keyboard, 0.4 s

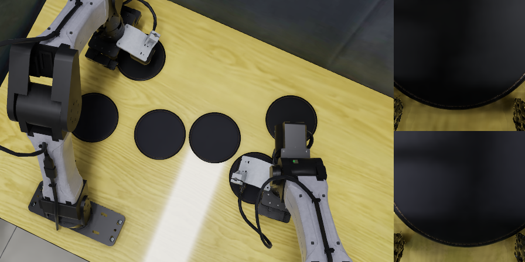R 171 1045 97, 1 100 1, 30 -1 95, 94. L -177 1046 416, 1 100 -1, -41 0 -91, 94. Camera 1059, 0 98 21, 100 0 0

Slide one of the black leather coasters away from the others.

R> a16 s1 q13 L> d20 r31 i2 q7 l1
